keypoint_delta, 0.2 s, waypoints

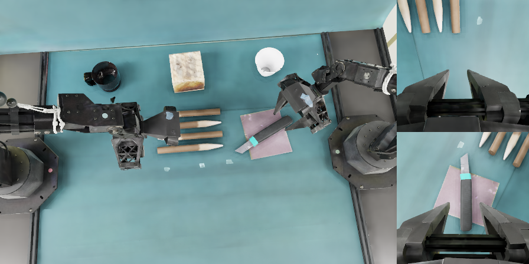R 209 863 283, -49 82 -29, -51 -1 86, 45. L -165 844 215, 3 100 0, 6 0 -100, 28. Camera 965, -1 96 28, 100 1 0

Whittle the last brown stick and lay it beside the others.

R497477503500501498495499505 L482489497500500495498500504
